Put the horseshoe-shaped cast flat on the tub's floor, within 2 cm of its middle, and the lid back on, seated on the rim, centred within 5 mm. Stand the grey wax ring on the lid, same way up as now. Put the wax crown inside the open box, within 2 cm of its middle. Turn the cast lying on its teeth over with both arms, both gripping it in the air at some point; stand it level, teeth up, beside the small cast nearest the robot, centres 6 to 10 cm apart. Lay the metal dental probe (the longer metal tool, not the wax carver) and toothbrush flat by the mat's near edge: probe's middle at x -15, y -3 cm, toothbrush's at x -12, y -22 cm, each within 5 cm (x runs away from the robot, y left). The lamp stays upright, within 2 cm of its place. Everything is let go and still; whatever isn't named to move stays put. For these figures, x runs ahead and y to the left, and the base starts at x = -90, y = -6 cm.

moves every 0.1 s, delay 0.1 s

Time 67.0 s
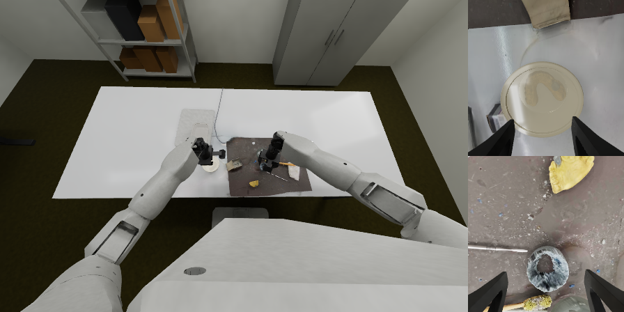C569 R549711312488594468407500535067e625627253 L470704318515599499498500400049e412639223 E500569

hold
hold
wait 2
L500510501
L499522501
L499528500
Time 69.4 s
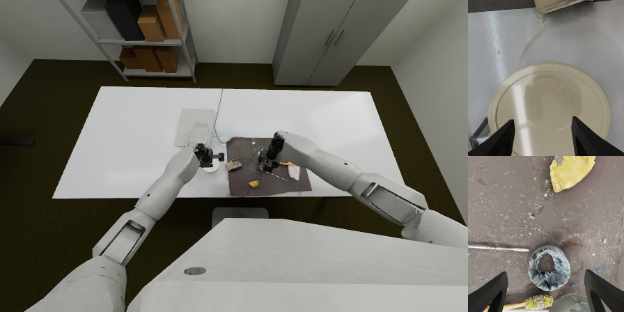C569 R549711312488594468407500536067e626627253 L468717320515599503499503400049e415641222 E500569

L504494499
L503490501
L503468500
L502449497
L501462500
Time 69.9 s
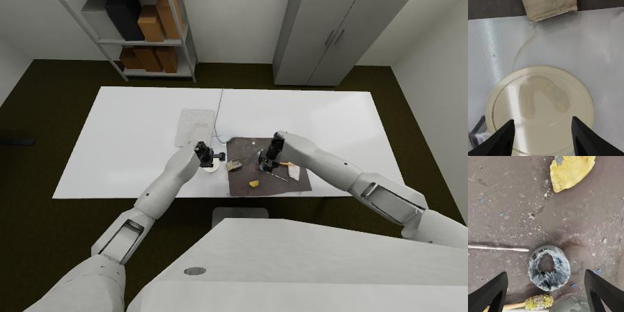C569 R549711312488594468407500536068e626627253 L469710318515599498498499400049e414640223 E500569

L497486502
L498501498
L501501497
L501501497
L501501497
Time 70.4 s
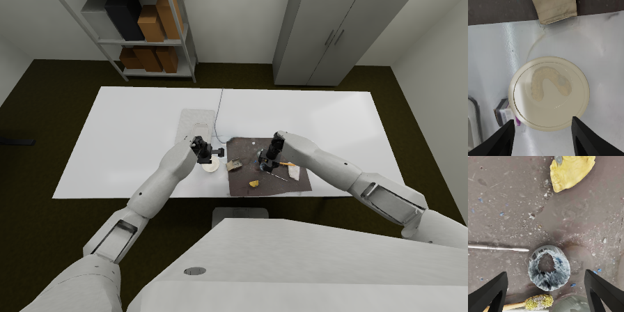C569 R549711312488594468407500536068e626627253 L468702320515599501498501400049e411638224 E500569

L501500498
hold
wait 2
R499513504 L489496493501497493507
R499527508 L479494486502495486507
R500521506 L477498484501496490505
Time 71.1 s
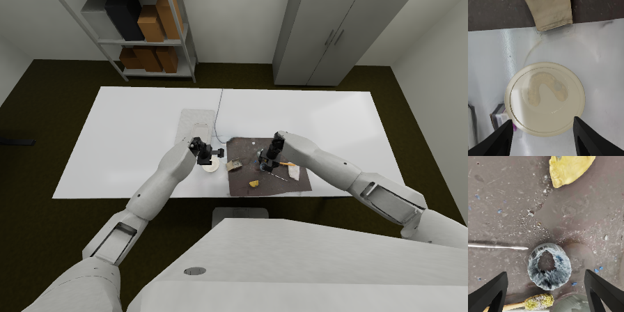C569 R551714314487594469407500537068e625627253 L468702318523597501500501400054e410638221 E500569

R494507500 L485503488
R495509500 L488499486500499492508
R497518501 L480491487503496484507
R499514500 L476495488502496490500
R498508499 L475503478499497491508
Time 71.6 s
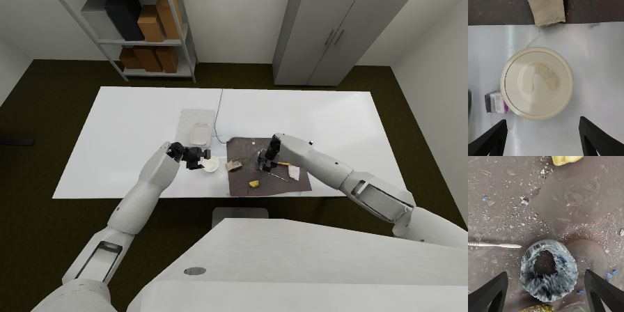C569 R550722315488594469407500537068e621629254 L458699314540592506507504400062e405636208 E500569

R498506499 L479497478501496484508
R497504499 L479495489502496490500
R499502498 L477500484500496491508
R498501498 L479496480501496484507
R498500498 L480495488502496489500
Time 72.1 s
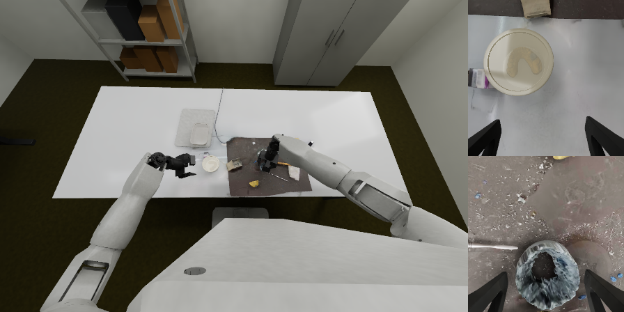C569 R550724315487594469407500537068e619630254 L449698306559580510513502401074e402632196 E500569

R498500498499499500495 L477502483500496491508
R498500498499499500495 L479497480501496485508
R499500499500500499490 L481494489501496490500
R501499500500500499490 L476500485500496491508e496492487
R501499500500500500490 L478495482502496484507
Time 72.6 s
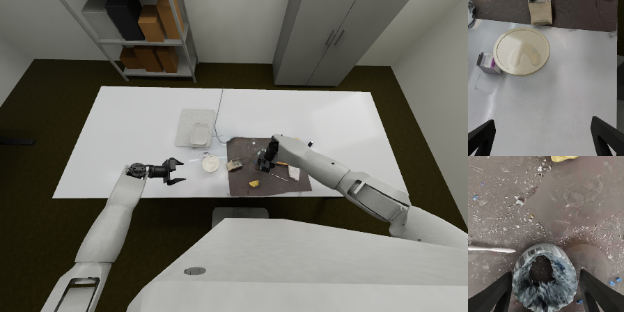C569 R549724315488594468407500536057e619630255 L437696300573566517521501402084e402630186 E500569

R500499500500500500490 L479495488501496490500
R500499500500500500490 L488503492
R500499500500500500495 L503500498
R500492500500500500495 L503497502
R500485500500500500495 L500496502
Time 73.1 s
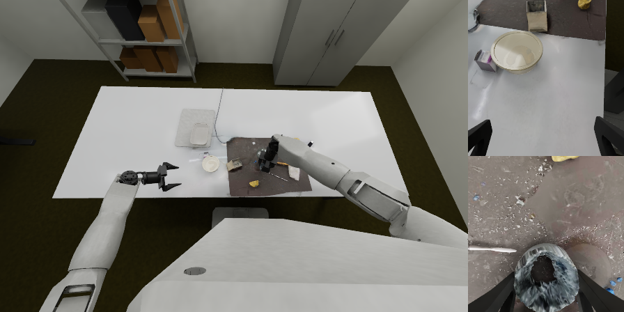C569 R550724315488594468407501536051e619630255 L431696295579558520525499403089e402628183 E500569

R500479500500500500505 L500496502
R502478502 L500497501
R504481503 L500498501
R503483504
R502486503
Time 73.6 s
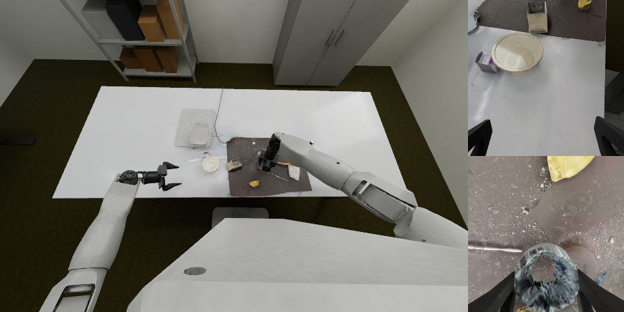C569 R549717314489594467406501535051e622629254 L432695295579557520525499403089e402628183 E500569

R502489502
R502490502
R502490502
R501489502
R501489503
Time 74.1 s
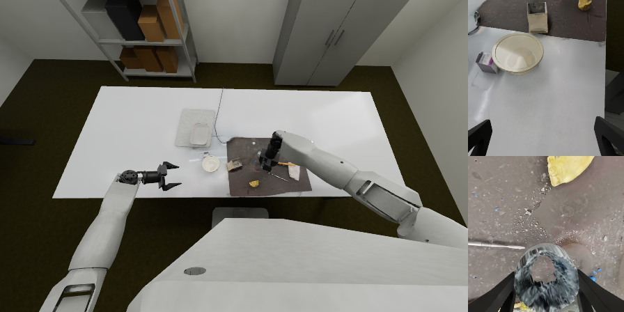C569 R549713314489594467406501535051e624627254 L432695295579557520525499403089e402628183 E500569

R502492503
R502496503e504494504
R502497502
R502497503
R502497502
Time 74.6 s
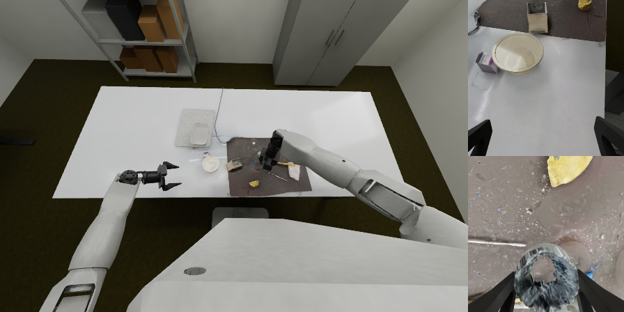C569 R549711314489594467406501535051e624626255 L432695295579557520525499403089e402628183 E500569

R501498501
R501498501
R501498501
hold
R500498501
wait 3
R485499500500504500500
R470498500500507500500
R459498499500507501500
R464498498499504501500
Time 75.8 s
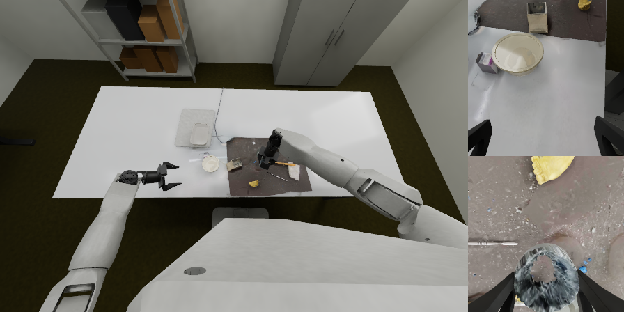C569 R544710316487594469410501543051e622627256 L432695295579557520525499403089e402628183 E500569

R467500497499504501500
R466501498500506500500
R463501499500507500500
R470500498499505500500
R467499498499505501500
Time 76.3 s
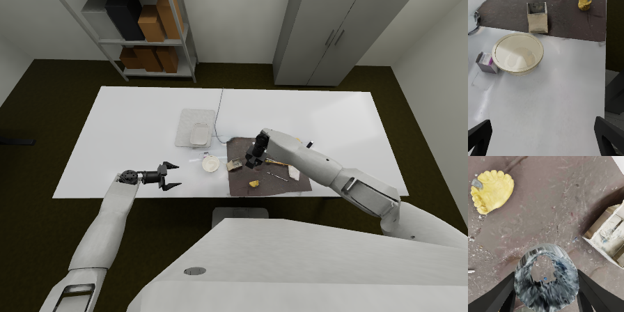C569 R528710316483594471414501552051e612632258 L432695295579557520525499403089e402628183 E500569

R466499500500507500500
R462500499500507500500
R469499497500504501500
R467499497500504501500e480503505
R466500499500507500500e477503506
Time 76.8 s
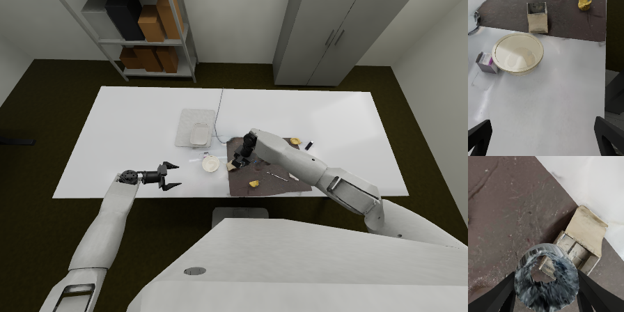C569 R512709316479594473420500561051e602635260 L432695295579557520525499403089e402628183 E500569

R463500500500507499500
R468498500500504500500
R466496500500504501500
R465498501500507500500
R462499500500508500500
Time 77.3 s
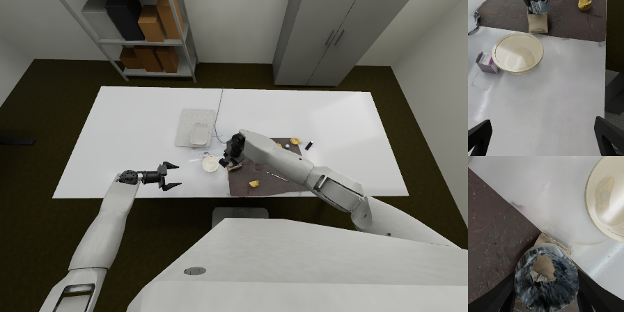C569 R497709316477594475428501570051e591637262 L432695295579557520525499403089e402628183 E500569

R469498498500504501500
R468497498500504501500
R465499499500507500500
R463500500500507499500
R468498497500504500500
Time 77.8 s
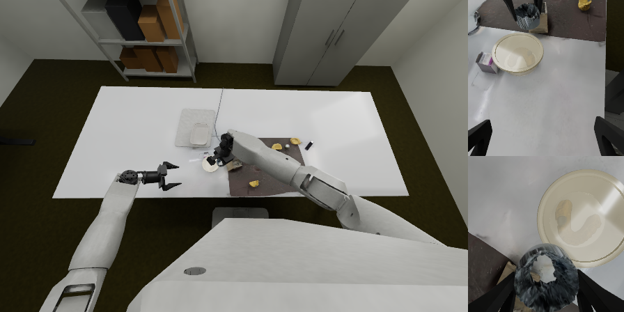C569 R482709318474594478438501578051e580638263 L432695295579557520525499403089e402628183 E500569

R472499497500504501500
R477501498500504500500
R481504498499504499500
R485502498
R489504498
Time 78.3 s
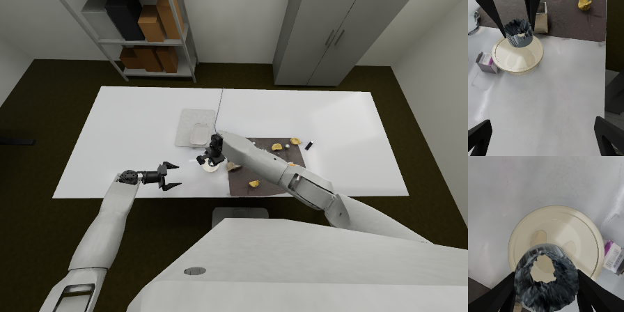C569 R471710318473594480443501582051e570639263 L432695295579557520525499403089e402628183 E500569

R495507499
R498509498
R499509498
R498507497
R497506497
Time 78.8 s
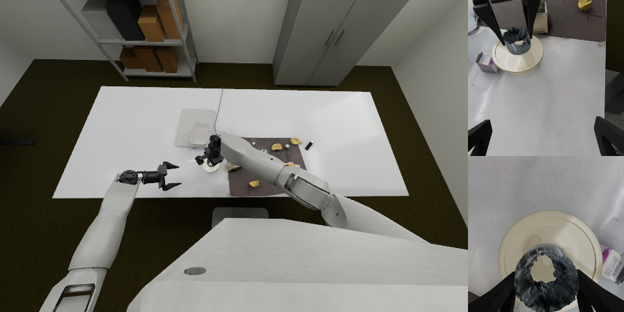C569 R469713319472594480444501583051e567639263 L432695295579557520525499403089e402628183 E500569

R497506497
R498505497
R498502497
R498501497
R499501497500500500518
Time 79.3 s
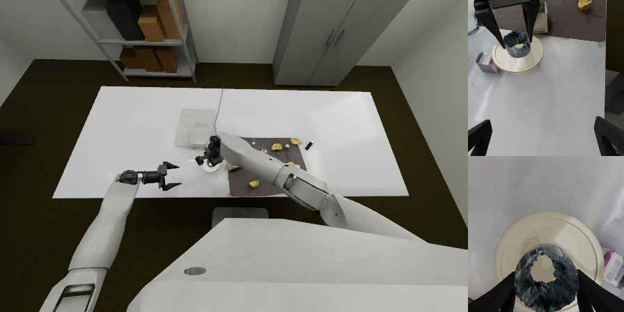C569 R469714319472594480444501583051e566639263 L432695295579557520525499403089e402628183 E500569

R499501498500500500518
R499501498500500500512
hold
hold
hold
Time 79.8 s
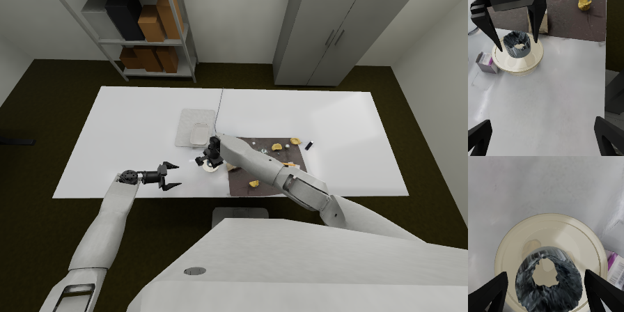C569 R469715318472594480444501583067e566639262 L432695295579557520525499403089e402628183 E500569

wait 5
R501481500
R502463499
R510467498501503499496
R522480502502507498500
R536495499501510497490
R544503494500511496490
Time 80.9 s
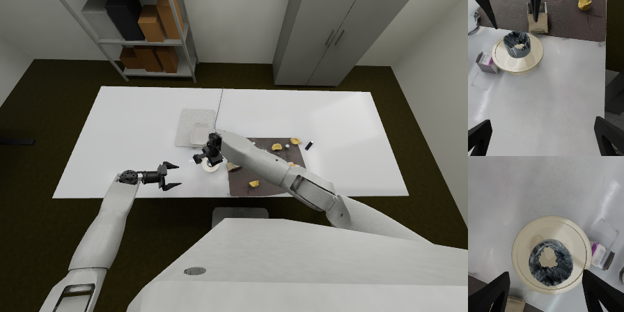C569 R471702317471594484449499586062e573639262 L432695295579557520525499403089e402628183 E500569

R545507490500512495494
R529505494500507497500
R525502494500506498495
R529498495501509498495
R538498495501512497492
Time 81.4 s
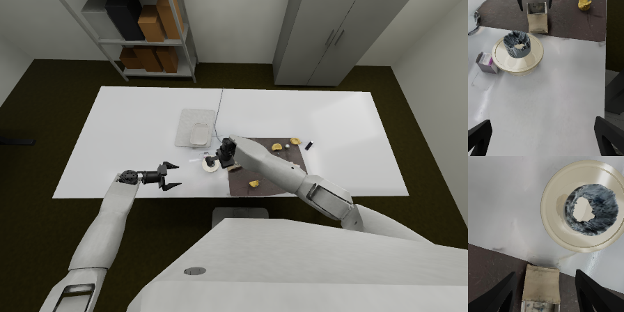C569 R487704314474596488463501593051e586642254 L432695295579557520525499403089e402628183 E500569

R531504496500508497494
R530506493500507497490
R532501494501510497490
R537500492500511497494
R529503495500507497500
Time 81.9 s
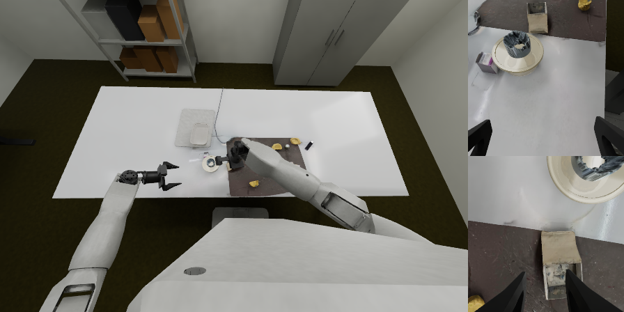C569 R501703312476597494479501598034e597642247 L432695295579557520525499403089e402628183 E500569

R529504495500507497492e514502480
R533501495501510497495e515503474
R536501489500512497500
R526505488499506497500
R527504491499506497500
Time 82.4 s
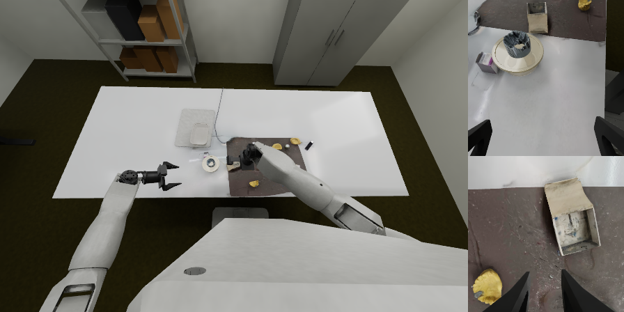C569 R516705309481598499494500600028e606643237 L432695295579557520525499403089e402628183 E500569

R532499495499510497500e510501476
R538498495499512497500e509502470
R525504490498507497500
R522506484497506497500
R530501490498509497500e505501474
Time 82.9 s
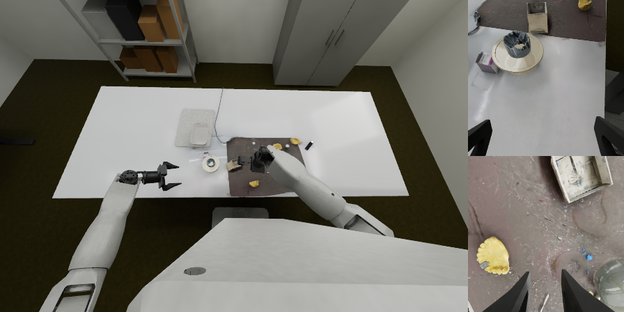C569 R530705307486599500509501600028e611643227 L432695295579557520525499403089e402628183 E500569

R538499494499511497500e505501468
R525503492499507498500
R519505484497506498500
R529502489498510497500e500501473
R537499492499512497500e498501468
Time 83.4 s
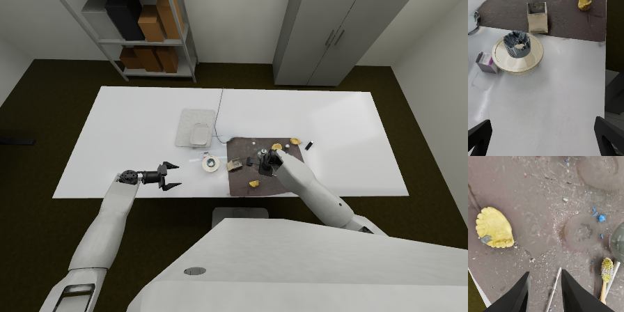C569 R544706305490600501523502597028e612644217 L432695295579557520525499403089e402628183 E500569

R524502492500507498500
R516505485497506499500
R521502489498508498500e492502477
R529501495499509497500e488503475
R521503494500508498500
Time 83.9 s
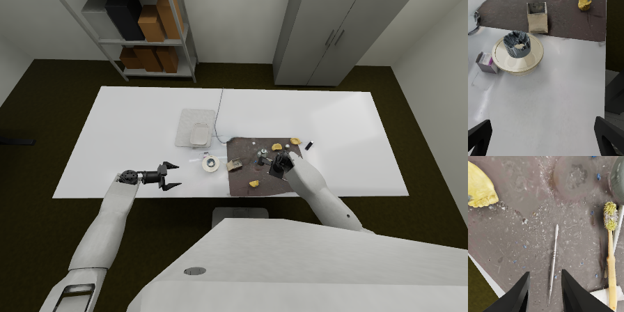C569 R560706303497600502539499592028e611644206 L432695295579557520525499403089e402628183 E500569

R505507487498503501500
R506508493e481504483
R509507498e476506484
R502506497
R497507492498501502500
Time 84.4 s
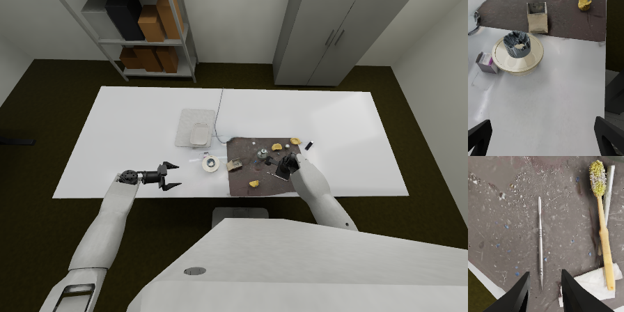C569 R567708302498600503543498590028e604646199 L432695295579557520525499403089e402628183 E500569

R504506496e480504490
R506505498e476505489
R500506496
R495505493
R500502497e489501496
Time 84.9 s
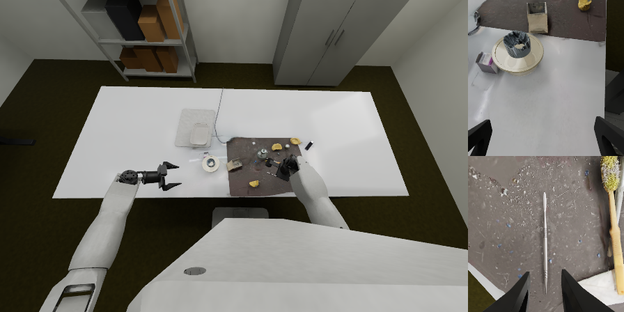C569 R568711300497600502544499590028e597648195 L432695295579557520525499403089e402628183 E500569

Re490501498
R497500499
R496500498
R499499498
hold
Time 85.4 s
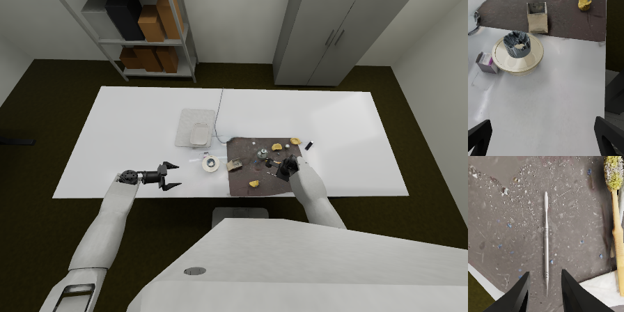C569 R568712300497600502544499590028e595648194 L432695295579557520525499403089e402628183 E500569

hold
hold
R504510499499500500496
R509521498499499500500
R509527498
R508525498e482502496
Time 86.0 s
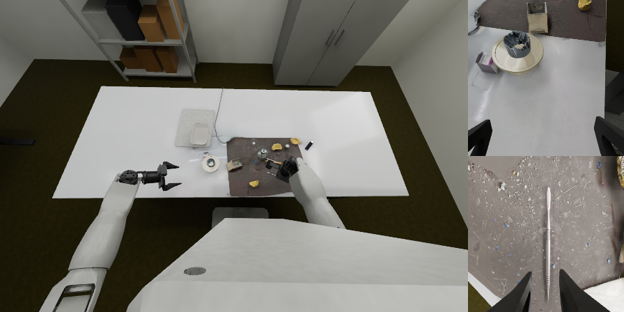C569 R570717299497600501543501590024e594649194 L432695295579557520525499403089e402628183 E500569

R502520499e479503497
R497517499
R495511499
R499507501
R499502501
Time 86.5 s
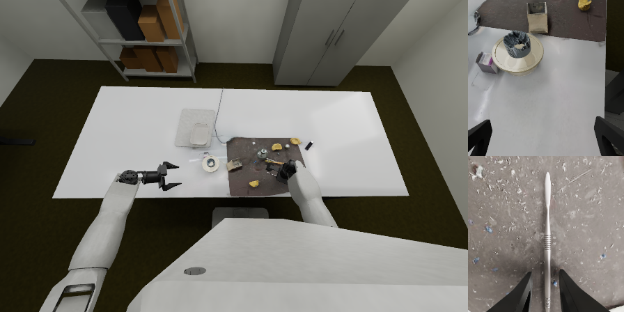C569 R572726298497600500543501590024e589650193 L432695295579557520525499403089e402628183 E500569

hold
R499499501501499500494
R499499502501499500494
R499499502501500500488e494500500
R499499501500500500490e494500500
